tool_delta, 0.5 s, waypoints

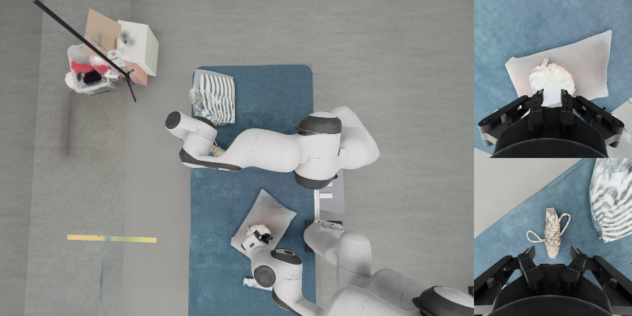R -150 953 134, 23 96 -13, 49 0 87, 75. L 110 955 -338, 7 100 0, 73 -5 68, 34. Camera 1078, 0 100 7, 100 0 0

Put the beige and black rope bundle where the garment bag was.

R503498576500501500499 L500500437500500500501
